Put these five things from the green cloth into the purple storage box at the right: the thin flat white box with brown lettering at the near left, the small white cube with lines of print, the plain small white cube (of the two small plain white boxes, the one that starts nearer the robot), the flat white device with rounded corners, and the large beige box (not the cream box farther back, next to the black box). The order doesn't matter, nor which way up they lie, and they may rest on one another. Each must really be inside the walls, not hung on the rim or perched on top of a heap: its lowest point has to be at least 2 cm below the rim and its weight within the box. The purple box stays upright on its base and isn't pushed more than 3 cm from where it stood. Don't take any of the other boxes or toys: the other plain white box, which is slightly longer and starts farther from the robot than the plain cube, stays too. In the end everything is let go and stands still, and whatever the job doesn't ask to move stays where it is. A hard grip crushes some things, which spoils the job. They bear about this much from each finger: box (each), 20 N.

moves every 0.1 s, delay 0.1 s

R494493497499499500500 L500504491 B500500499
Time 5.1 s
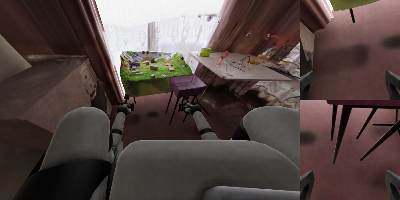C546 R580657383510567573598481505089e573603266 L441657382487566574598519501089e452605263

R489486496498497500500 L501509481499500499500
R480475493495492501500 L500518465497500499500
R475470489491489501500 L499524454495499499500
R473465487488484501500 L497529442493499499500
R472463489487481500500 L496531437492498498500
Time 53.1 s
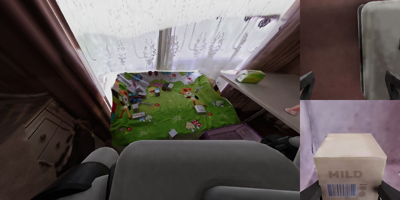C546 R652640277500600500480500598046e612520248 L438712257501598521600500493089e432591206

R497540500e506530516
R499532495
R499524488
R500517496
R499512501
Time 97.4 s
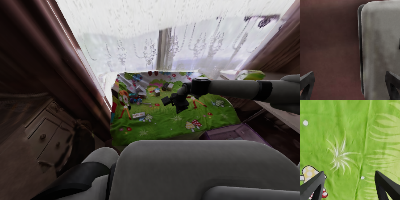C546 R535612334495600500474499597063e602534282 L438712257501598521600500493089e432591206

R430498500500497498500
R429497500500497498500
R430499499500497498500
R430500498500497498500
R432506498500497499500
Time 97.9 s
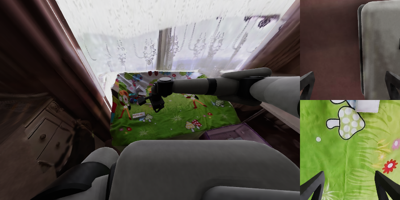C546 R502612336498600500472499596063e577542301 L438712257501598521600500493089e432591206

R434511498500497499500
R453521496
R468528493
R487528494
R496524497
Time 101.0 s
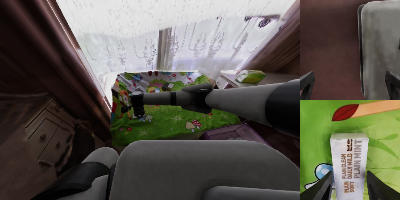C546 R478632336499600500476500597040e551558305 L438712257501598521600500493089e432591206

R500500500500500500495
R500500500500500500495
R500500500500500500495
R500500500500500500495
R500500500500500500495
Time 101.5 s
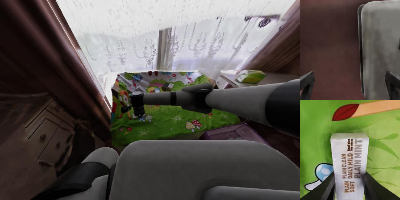C546 R478632336499600500476500597032e551558305 L438712257501598521600500493089e432591206

R500500500500500500495
hold
hold
R500495500
R500490500
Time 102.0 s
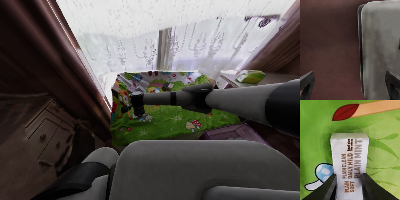C546 R478632336499600500476500597029e551557306 L438712257501598521600500493089e432591206

R500482500
R501477501
R501474502
R501474502
R501475501
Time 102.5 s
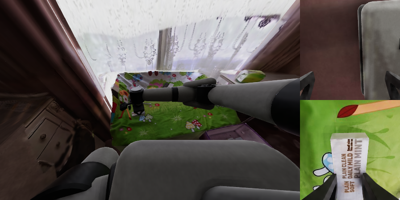C546 R478622336499600500476500597029e552552307 L438712257501598521600500493089e432591206

R501475501
R501484501
R501493501
hold
hold
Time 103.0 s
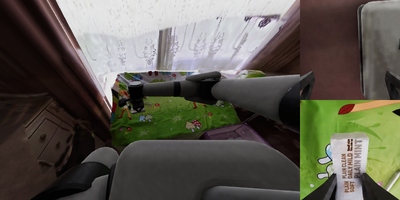C546 R478616336499600500476499597029e553547307 L438712257501598521600500493089e432591206

hold
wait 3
R509497496
R519493493
R536492493
R548493494
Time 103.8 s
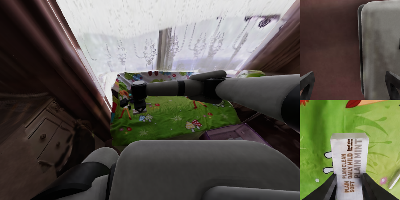C546 R484613333499600500475500597029e561545306 L438712257501598521600500493089e432591206

R561496498
R567498501
R571501503
R571501504
R570500505
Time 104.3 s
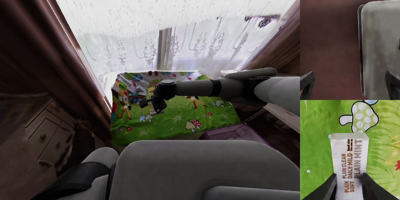C546 R512612331499600499475501597029e584540297 L438712257501598521600500493089e432591206

R570501504
R570502502500502499500
R570503500
R569502495
R568502489501502500500
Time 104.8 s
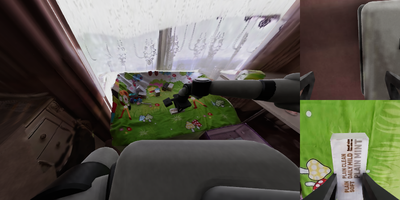C546 R546612332500600499476501597029e605529277 L438712257501598521600500493089e432591206

R565503478
R562503471e510468447
R557504461
R555502458
R554499460502502499500
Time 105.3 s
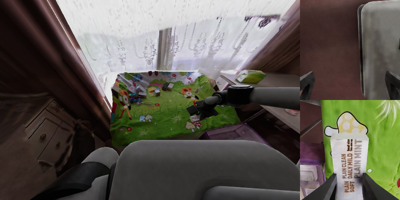C546 R578614315500600499478501597029e611514249 L438712257501598521600500493089e432591206

R551501456
R551502454
R552501455
R555502455
R554502454501502499500
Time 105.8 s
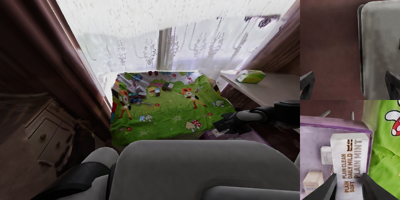C546 R601614293499600500478500597029e606504229 L438712257501598521600500493089e432591206

R552505454
R551509452
R543527456
R537541462
R519557476
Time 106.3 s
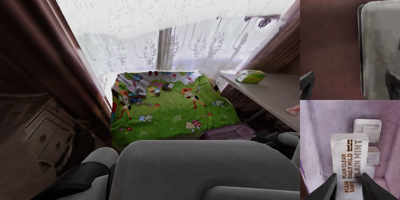C546 R624620274501600502481499598029e603502224 L438712257501598521600500493089e432591206

R505565489
R496564497
R493558498
R495544498
R495535497
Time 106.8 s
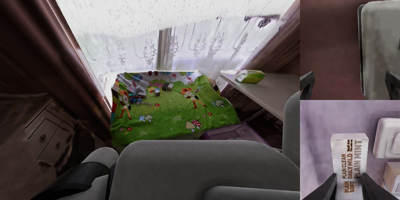C546 R628649269501600500479500598029e612517242 L438712257501598521600500493089e432591206

R496524499
R498518500
R498512501
R499509500
R499506500500500501526
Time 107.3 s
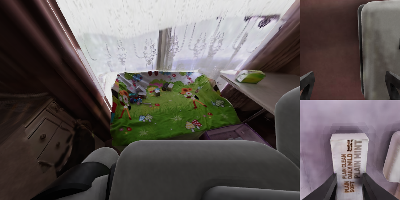C546 R627657269500600500479500598029e614524248 L438712257501598521600500493089e432591206

R499504501500500501526
R499502501501500500516
R498502499
R498502499
R497502500
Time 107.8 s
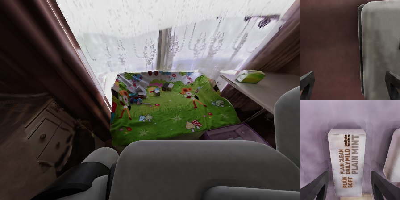C546 R628657269501600500480500598053e614525248 L438712257501598521600500493089e432591206

R498502499
R498501500
hold
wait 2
R500490500
R500480500
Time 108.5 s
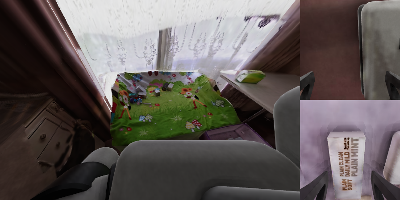C546 R627657269500600501480499598053e613522246 L438712257501598521600500493089e432591206

R501462499
R506450499
R503438502500501499507
R501431503500501499507
R494429508500500499530
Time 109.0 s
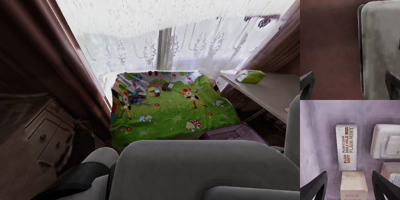C546 R625637269498600500480500598057e609510235 L438712257501598521600500493089e432591206

R492430512501500498526
R485439514501501499519
R483448512501501499506
R486462509e482487481
R489472507e487490488
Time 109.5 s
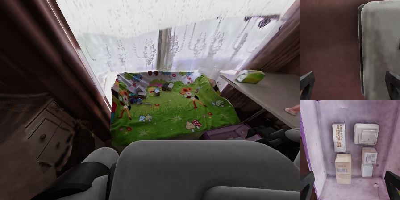C546 R618608276499600501479499598088e598498216 L438712257501598521600500493089e432591206

R495487500
R497497496
R500499498
R500499498
R500499498
R500499498
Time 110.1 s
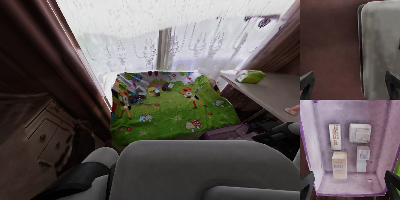C546 R616603278500600501479499598088e595496214 L438712257501598521600500493089e432591206

hold
hold
hold
hold
hold
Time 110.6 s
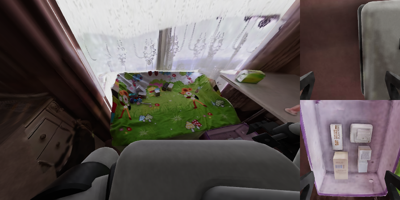C546 R616603277500600500479500598088e595495213 L438712257501598521600500493089e432591206

hold
hold
hold
hold
hold
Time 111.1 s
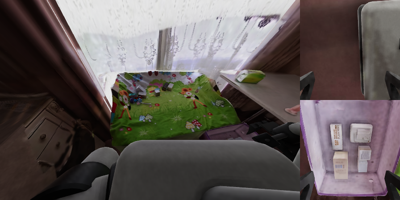C546 R616602277500600500479500598088e595495213 L438712257501598521600500493089e432591206

hold
hold
hold
hold
hold
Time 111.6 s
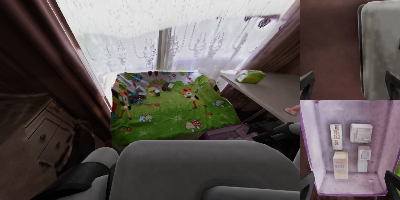C546 R616602277500600500479500598088e595495213 L438712257501598521600500493089e432591206

done
